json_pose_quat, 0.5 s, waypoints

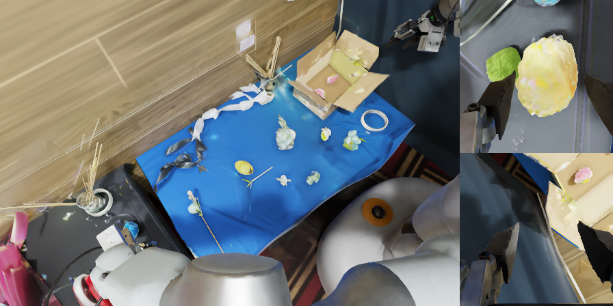R 444 -339 225, 38 -5 -92, 58 79 20, 54. L 444 670 56, 27 7 -96, -2 -100 -7, 61. Camera 192 471 897, 38 -22 -90, -61 -79 -6
{"right": {"position": [0.444, -0.339, 0.225], "rotation": [0.191, 0.322, 0.926, 0.041], "gripper": 0.054}, "left": {"position": [0.444, 0.670, 0.056], "rotation": [0.035, -0.990, 0.016, -0.133], "gripper": 0.061}}

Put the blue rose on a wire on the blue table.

{"right": {"rotation": [0.192, 0.322, 0.926, 0.042]}, "left": {"position": [0.458, 0.666, 0.113], "rotation": [0.050, -0.984, 0.139, -0.102], "gripper": 0.067}}
